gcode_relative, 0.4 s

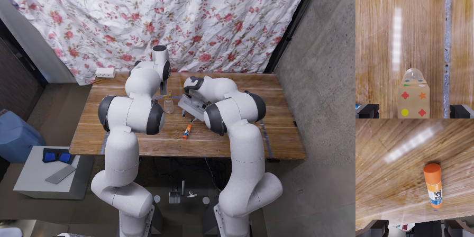R 508 -26 105, -49 46 -74, -58 -81 -12, 54. L 643 120 241, 1 -3 -100, 100 1 1, 69. Camera -181 22 1128, 56 1 -83, 1 -100 -1

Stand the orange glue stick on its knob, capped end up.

T1 G91 G1 X-6.9 Y-5.8 Z-16.4 A-5.6 B-3.6 C4.4 S55.6
T2 G91 G1 X-19.1 Y42.0 Z14.1 A0.2 B-0.1 C0.1 S70.6
